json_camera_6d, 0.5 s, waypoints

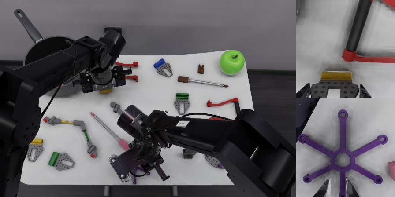R -14 179 820, -16 52 84, -55 -75 36, 18. L -136 -39 896, -7 27 96, 97 -22 13, 51. Camera 841, 2 -42 -91
{"right": {"position": [-0.014, 0.179, 0.820], "rotation": [-0.820, 0.405, -0.403, -0.549, -0.755, 0.359], "gripper": 0.018}, "left": {"position": [-0.136, -0.039, 0.896], "rotation": [-0.245, -0.938, 0.244, 0.967, -0.219, 0.129], "gripper": 0.051}}

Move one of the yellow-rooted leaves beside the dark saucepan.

{"right": {"position": [0.007, 0.150, 0.793], "rotation": [-0.922, 0.234, -0.309, -0.350, -0.845, 0.404], "gripper": 0.044}, "left": {"position": [-0.158, -0.069, 0.820], "rotation": [-0.148, -0.956, 0.253, 0.988, -0.131, 0.081], "gripper": 0.011}}
